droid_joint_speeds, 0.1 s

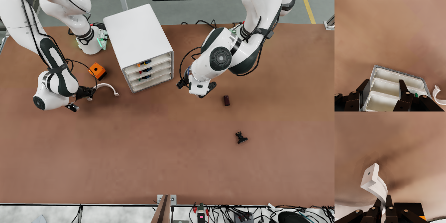R joints 4 22 -4 -130 20 114 15, 355 -464 36, -56 28 -78, -48 -87 3, 9. L joints -27 16 -12 -100 -20 109 -72, 431 90 271, -28 -25 -93, 67 -74 0, 51. Camera 859 32 1049, -33 -2 -94, 0 100 -2

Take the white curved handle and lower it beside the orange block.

[0.00, 0.04, 0.00, 0.00, 0.01, 0.04, -0.01, 1.00, 0.00, 0.00, 0.00, 0.00, 0.00, 0.00, 0.00, 0.42]
